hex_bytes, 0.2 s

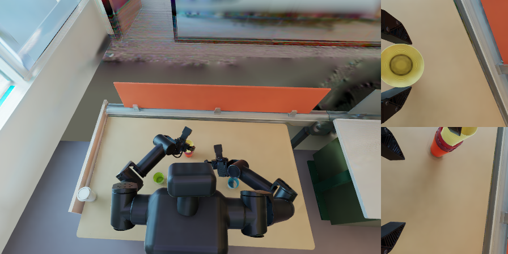R 150 1315 476, -7 87 50, 99 0 14, 103. L -29 1308 589, 27 86 43, 84 0 -54, 76. Camera 1481, -1 87 49, 100 1 0

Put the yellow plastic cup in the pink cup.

80080080080080080000F7D47FF8418017F5801619
